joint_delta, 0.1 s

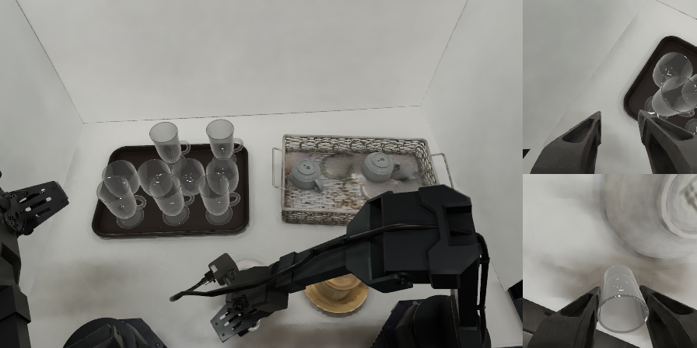R joints 76 25 31 -2 36 47, 78 41 39, 0 -2 -100, 54 -84 2, 33. L joints 29 -47 56 0 35 -2, 232 424 292, 61 36 -71, 51 -86 0, 30. Camera -105 34 832, 58 -4 -81, -7 -100 0

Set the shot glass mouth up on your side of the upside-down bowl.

R499500500500501500518 L500500500500500500501
